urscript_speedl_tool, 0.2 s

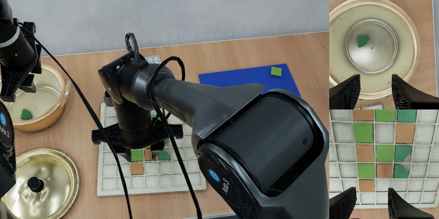R -46 601 260, 5 99 -11, 100 -4 5, 44. L -273 539 398, -3 99 12, 7 -12 99, 42. Camera 655, 0 86 52, 100 0 0

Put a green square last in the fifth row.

speedl(in_tool([0.080, 0.113, -0.009, 0.04, 0.04, 0.11]), a=5) # right
rq_move(139) # right
speedl(in_tool([0.000, 0.000, 0.000, 0.00, 0.00, 0.00]), a=5) # left
rq_move(146) # left
